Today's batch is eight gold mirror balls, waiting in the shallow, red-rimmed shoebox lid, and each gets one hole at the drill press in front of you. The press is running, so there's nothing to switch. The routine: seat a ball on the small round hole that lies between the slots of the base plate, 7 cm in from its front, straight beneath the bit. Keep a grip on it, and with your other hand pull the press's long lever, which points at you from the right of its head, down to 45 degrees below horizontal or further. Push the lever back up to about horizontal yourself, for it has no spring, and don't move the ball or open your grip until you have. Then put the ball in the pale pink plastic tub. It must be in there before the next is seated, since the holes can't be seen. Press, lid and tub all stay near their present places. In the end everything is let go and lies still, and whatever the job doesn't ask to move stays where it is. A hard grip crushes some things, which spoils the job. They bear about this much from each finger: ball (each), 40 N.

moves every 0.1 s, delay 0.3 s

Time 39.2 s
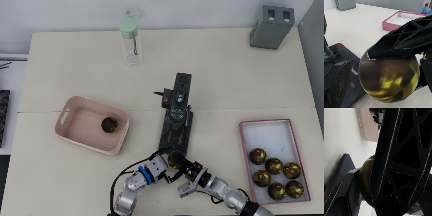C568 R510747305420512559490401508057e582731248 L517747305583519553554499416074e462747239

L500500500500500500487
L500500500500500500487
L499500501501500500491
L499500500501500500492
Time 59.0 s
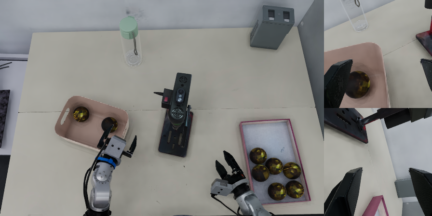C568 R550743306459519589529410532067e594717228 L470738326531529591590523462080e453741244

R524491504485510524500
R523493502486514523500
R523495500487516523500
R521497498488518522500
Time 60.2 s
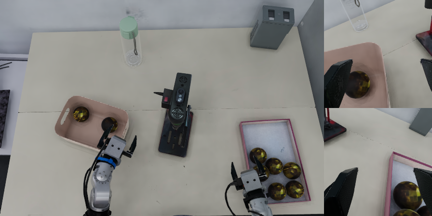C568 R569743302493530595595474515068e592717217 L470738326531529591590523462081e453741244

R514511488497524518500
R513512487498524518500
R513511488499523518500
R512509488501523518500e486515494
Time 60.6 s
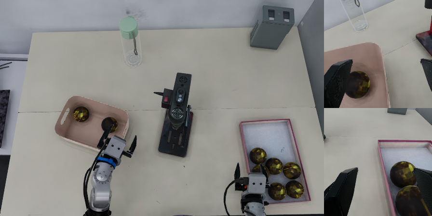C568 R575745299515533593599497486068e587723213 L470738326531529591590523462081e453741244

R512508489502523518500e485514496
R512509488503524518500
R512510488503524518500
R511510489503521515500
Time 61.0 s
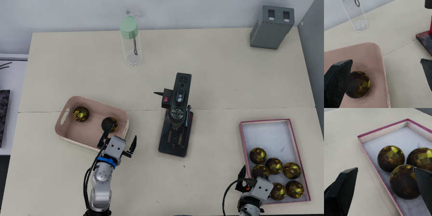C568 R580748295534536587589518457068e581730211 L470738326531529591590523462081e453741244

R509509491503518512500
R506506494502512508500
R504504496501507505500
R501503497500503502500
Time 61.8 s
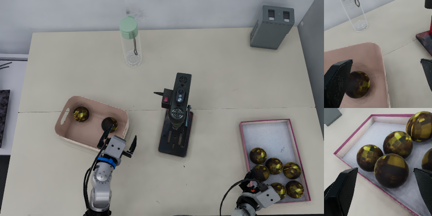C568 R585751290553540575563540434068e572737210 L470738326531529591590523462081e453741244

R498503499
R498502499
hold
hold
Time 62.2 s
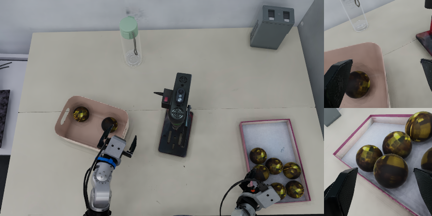C568 R585751290553540575563540433068e572737210 L470738326531529591590523462081e453741244

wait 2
R504507503496500503500
R508513508492501505500
R512521513489501508500
R514525514487501508500
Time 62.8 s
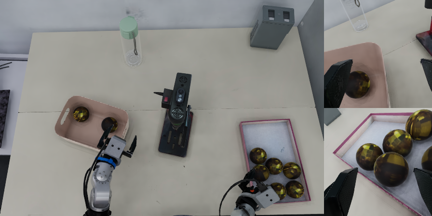C568 R585752290553541574563540433068e572737212 L470738326531529591590523462081e453741244

R512524512489501507500
R508520510492501505500
R506516508495501503500
R505513508497500501500
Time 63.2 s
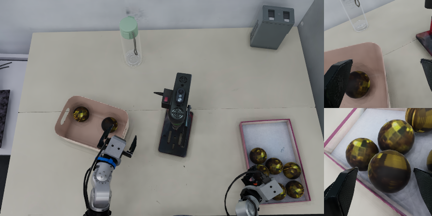C568 R588759295548555568559537428068e575738217 L470738326531529591590523462081e453741244

R503507505
R501503503
R500500503
R500499503
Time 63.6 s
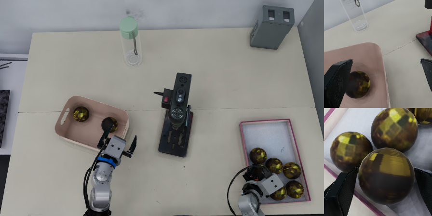C568 R590765297548560564557535426068e576739221 L470738326531529591590523462081e453741244

R500498503
R500498502
R500499501
hold
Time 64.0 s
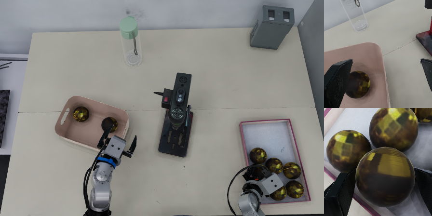C568 R590765297547560565557535426068e576739221 L470738326531529591590523462081e453741244

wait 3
R502499501500500500479
R502499502500500500479
R502500501500500500489
R502500500500500500492
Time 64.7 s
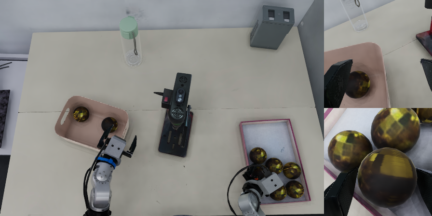C568 R590765298547560565557535426059e576739221 L470738326531529591590523462081e453741244

R501500500500500500492
R501500500500500500492
hold
hold
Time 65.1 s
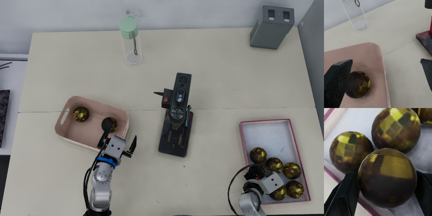C568 R590764298547560565557536426057e576739221 L470738326531529591590523462081e453741244

R500491499503498496490
R500482499505495493490
R495470500508489488490
R489465502509484485490
R483467503508480483490
R479471504506477483490
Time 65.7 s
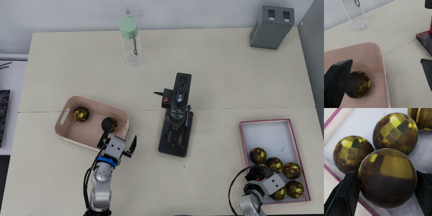C568 R590760298547554570564534431057e578737219 L470738326531529591590523462081e453741244

R476476503505476483490
R475480503504476483490
R474485503503477482490
R473489502502477482490
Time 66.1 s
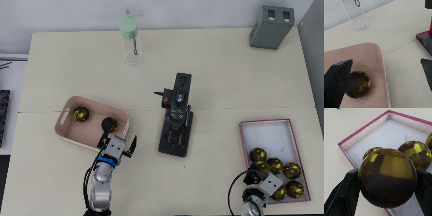C568 R585750299537540584585522453057e582731216 L470738326531529591590523462081e453741244

R472494501502477482490
R472498501502477482490
R472500501502477481490
R472501500502477481490
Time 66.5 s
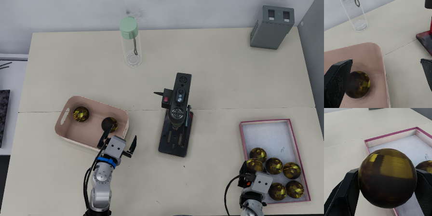C568 R574745300516531594599500483057e587725215 L470738326531529591590523462081e453741244

R472501500503477481490
R472501501504478481490
R473501501506478482490
R473502501507478482490
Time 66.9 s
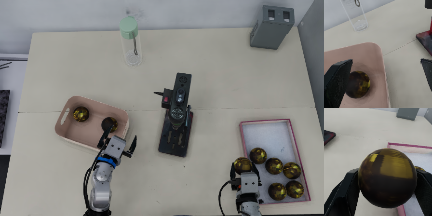C568 R566745301497528596598480509057e590722217 L470738326531529591590523462081e453741244

R473502500508478482490
R472502500508478482490
R471503500509478482490 L505500498500502499500
R471503500510479482490 L509501496500504498500
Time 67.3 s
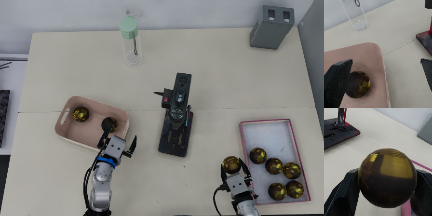C568 R556745302477524594585458532057e592720222 L470738326531529591590523462081e453741243

R471503499512479482490 L513501495500506496500
R470504498512479482490 L516500495501507496500
R469504499513480483490 L522500492501510494500
R469504499514481483490 L528501489500513493500
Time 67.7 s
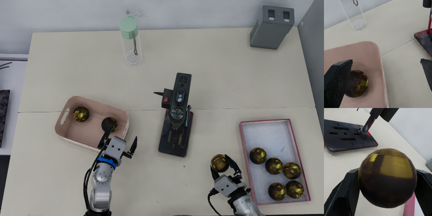C568 R546745303458521588563437545057e592720227 L472739325533530590589521460081e453742243

R467505499516482484490 L532501487500514492500
R467505499517482484490 L532501486500515492500
R465505499518482484490 L533501484499515491500
R465505498518483484490 L533501482499516492500
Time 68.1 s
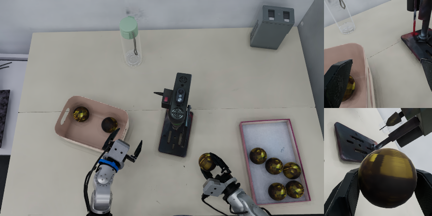C568 R535746304441517579536418545057e591723234 L478740322544527585586516451081e454742241

R464505499519484484490 L533502480499516492500
R465505499520485485490 L533502480499516492500
R468504499519487487490 L533502476499516492500
R472504499517488489490 L532502472499516493500
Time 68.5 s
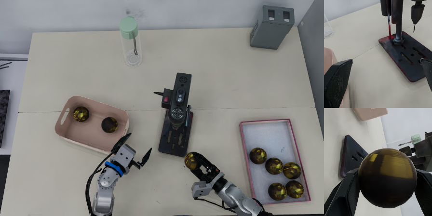C568 R521746305427513567507404527057e587727243 L488742315561525576577508436081e455743237

R481503500511492492490 L531502469500515493500
R488502500507495495490 L530501469500515493500
R494500500504498498490 L537502477500515494500
R496498500 L545504484500514495500
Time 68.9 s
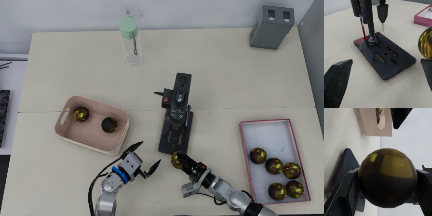C568 R512748306421512560493401511057e584729248 L495744307572522566567503426081e456744234

R497497501 L544506497500510496500
R497497501 L537509509499505499500
R497497501 L528507512
R497496501 L523508509
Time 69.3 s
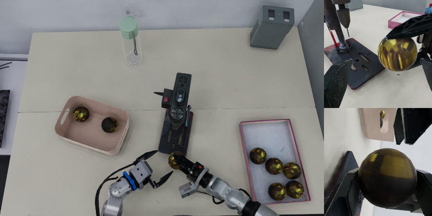C568 R511748305421513559490401509057e583729249 L510745302582517554555499417081e459745234

R498497501 L513507504
R499498500 L508504500
L504501498
L504499498
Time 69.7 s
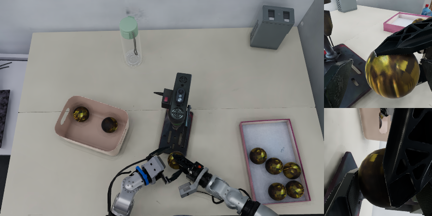C568 R511748305420513559490401508057e583729249 L516747305583518553554499416081e462747238

L504499498
L504499498
L504499499
L503499499
hold
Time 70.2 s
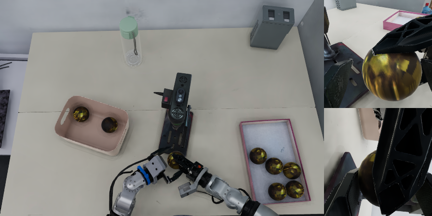C568 R511748305420512559490401508057e583729250 L516747305583519553554499416081e462747239

hold
hold
L500499500501500500469
L500499500500500500469
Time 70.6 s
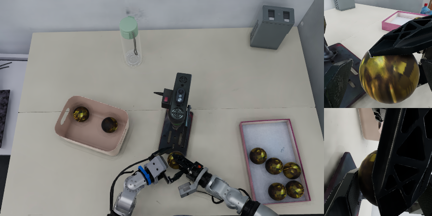C568 R511748305420512559490401507057e583729250 L517747305583518552554498416081e462747239

L500499500500500500482
L499500500500499500494
L499500500500499500494
L499500500500499500494
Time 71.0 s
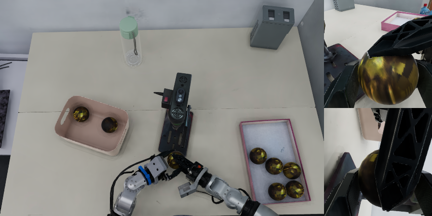C568 R511748305420512559491401507057e583729250 L517747305583518552553499415057e462747239

L499500501500500500504
hold
hold
hold
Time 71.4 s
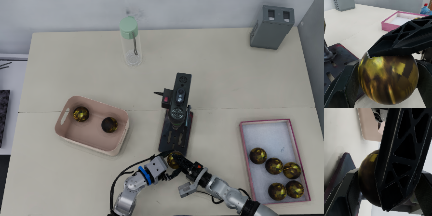C568 R511748305420512559491401507057e583729250 L517747305583518553554499416057e462747239

R500500501500500500525
R500500501500500500525
R500500501500500500516
hold
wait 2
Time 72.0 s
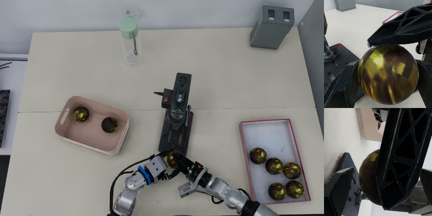C568 R511748305420512559491401507080e583729249 L517747305583518553554499416057e462747239

hold
R510499493 L496504508500499500500
R520498486 L492508517499497501500
R528484483502502498500 L485514531498495502500
R528469484504503497500 L480518539498494503500
R519447495506506494500 L483521542497493503500
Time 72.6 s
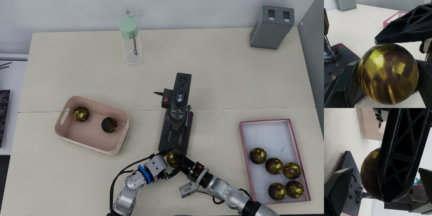C568 R514748304421513560489401507080e585727247 L516748308582518554555499417057e463746241

R509433505507508492500 L487523541497493503500
R498431513507508492500 L501520533497495503500
R494438518506508492500 L511518526498496502500
R486464523503506495500 L515513517
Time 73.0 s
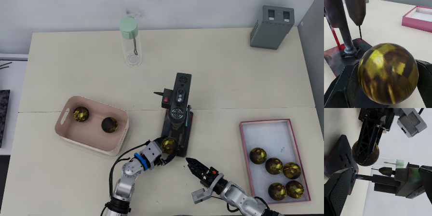C568 R522733301426516565481402502080e592718244 L512754322578522559561499421057e465745249

R480486526500504498500 L513509512
R483503525498503498500 L507506506
R489508522498504496500 L505504503
R497507513499503497500 L503503501
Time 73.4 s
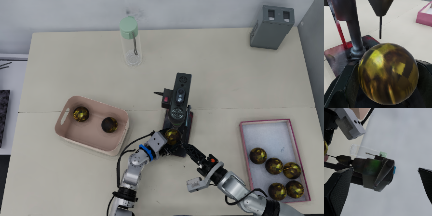C568 R515715309429515569476403496080e589715253 L516759330575524561563498423057e469744256

R501504507 L503503501
R503503504 L503502501
R503502503e499504499 L502502500
R503501503 L502502499
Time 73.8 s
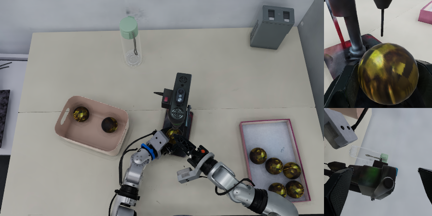C568 R513717313431517570474403498080e585718259 L516759330575523561564498423057e470744257

R503500503 L502502499
R502499503 L502502499
R501500502 L502502499
R501500501 L502502499
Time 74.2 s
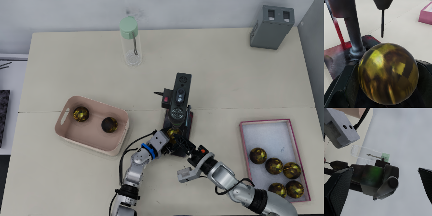C568 R513717313431518570474404498080e585718259 L516759331575523562564498423057e471744257

L502502499
L501502499
hold
hold
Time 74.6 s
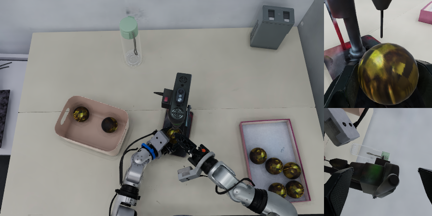C568 R513717314432518571473404498080e585718259 L517760331575524562564499423057e471744257

R500500499499500500460
R500500499499500500460
R500500499500500500460
R499500499500500501468
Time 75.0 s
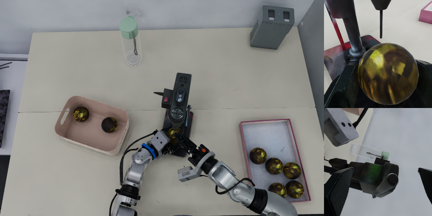C568 R514717314432518571473404498066e585718259 L517760331575524562564499423057e471744257

R499500500500500500481
R499500500500500500493
hold
hold
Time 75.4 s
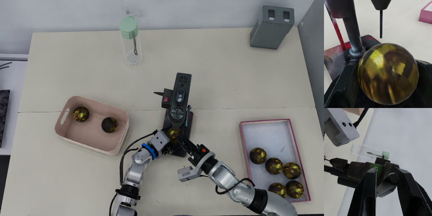C568 R514717314432517571474404499016e585718258 L517760331575524562564499423057e471744257

hold
R500506499504499498500
R499511499508498497500
R500520501514498495500
R500528503517498494500
R501532506519498493500
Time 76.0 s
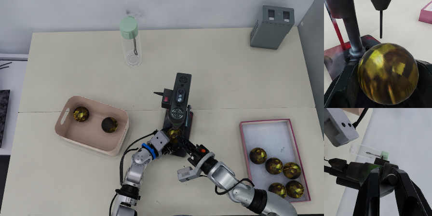C568 R513719314431514571472404491016e585720258 L517760331575524562564499423057e471744257

R501532507521498492500
R502531510521499491500
R502531511521499491500
R503530513520500491500
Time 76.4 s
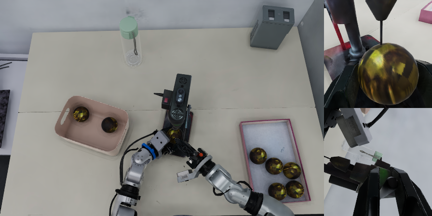C568 R513727315430504571466410472016e584723256 L517760331575524562564499423057e471744257

R504529515520500491500
R504525515518501492500
R505521514516501492500
R504514510511501494500
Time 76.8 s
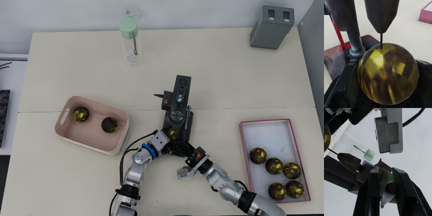C568 R513736320429493570458424450016e580728257 L517760331575524562564499423057e471744257

R504510507506501496500
R503502500498501500500
R502496495492501502500
R501488489486500504500
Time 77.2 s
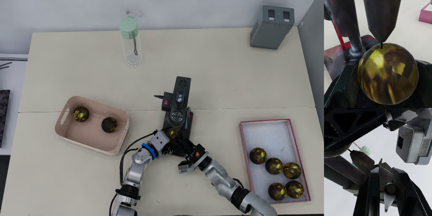C568 R514741323428487569453436439016e576730258 L517760331575524562564499423057e471744257

R498480485482500507500
R497474484479500509500
R496470483479500511500
R497467486479500511500
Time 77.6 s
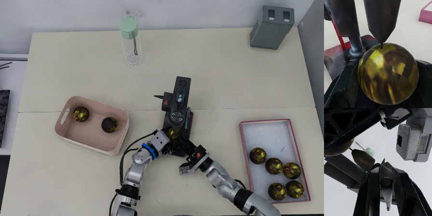C568 R515739321430496571453427450015e579728257 L517760331575524562564499423057e471744257

R497466488479501511500
R498466491479501510500
R498464493480501509500
R499466496482501508500
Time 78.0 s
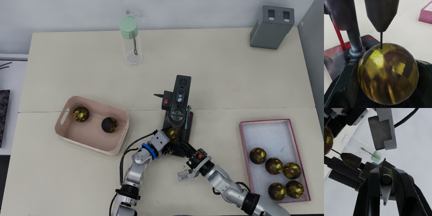C568 R514729315432509572463410476015e584723256 L517760331575524562564499423057e471744257

R500470498484502508500
R501479499490501506500
R501485500494501504500
R501491501498501502500
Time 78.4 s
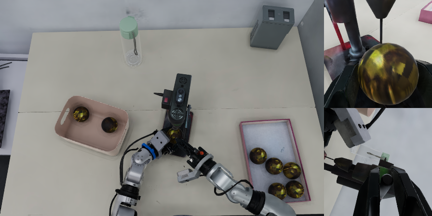C568 R513721314432518571470405495015e585720258 L517760331575524562564499423057e471744257

R501493501
R501494501
R501494501
R500494501
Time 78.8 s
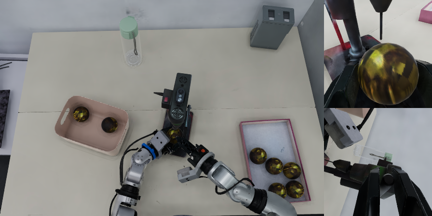C568 R513718314432521570472404501015e585719259 L517760331575524562564499423057e471744257

R501494501
R501495501
R500496501
R500498501
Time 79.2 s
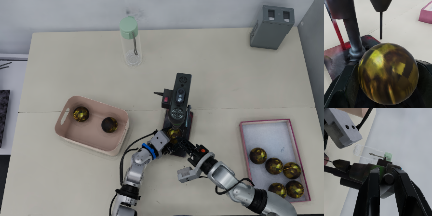C568 R513718314432520571472404501015e585719259 L517760331575524562564499423057e471744257

hold
hold
hold
R509498492500500500540 L494495495
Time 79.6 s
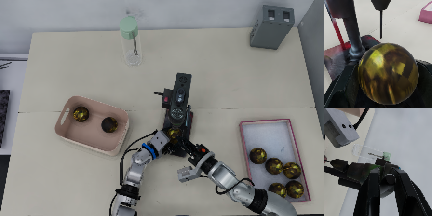C568 R513717314432519571473404500015e585718258 L517760331575524562564499423057e470744256

R518496484500500500540 L487490489
R533504477494501503539 L475479483500496502500
R542510476490502507520 L466468481501492502500
R548520485484505512508 L461450488503484503500
R547523494482507516500 L460435497507478504500
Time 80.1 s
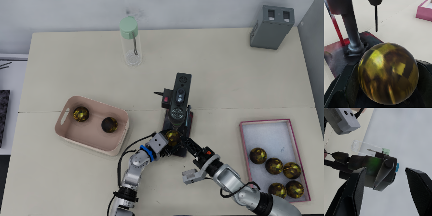C568 R523717309435520573475403504064e591714249 L510759325573530562565499424057e466744253

R550526502480510519500 L456441504509474506500
R553529505480511518500e503496473 L451455507509472506500
R552528503481514518500e501501477 L448466511509471507500
R550527501482516518500 L445470514510471509500
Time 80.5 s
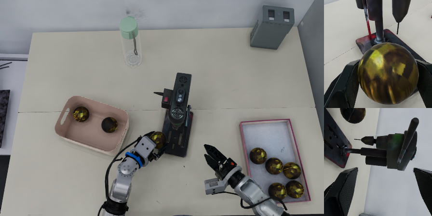C568 R539726306439524575492403524068e596709235 L497745324555533577580506440057e462745249

R545525498484519517500 L441475516508470512500
R541522496485522516500 L439478516506471513500
R536520493487524514500 L436482515502471514500
R533517492489526513500 L433487515499471515500
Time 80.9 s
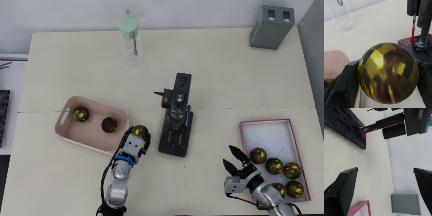C568 R557736306448527581518411541068e596708226 L480739328523532592593519470057e461743251

R526514489492526513500 L431491514495472514500
R524513487492527512500 L430493514493472514500
R521512486493527511500 L430495514490473512500
R519511484494528510500 L431496514489474511500
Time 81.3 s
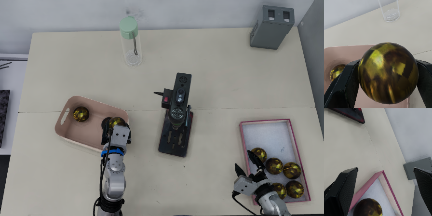C568 R569741303471529591545420540068e595709220 L459736334487536592594535500057e460739257

R517512483494528510500 L439507510483480510500
R516513481494528510500 L449518507478486508500
R515515480494527510500 L465529504476495504500
R514515480495527510500 L478537502475501501500
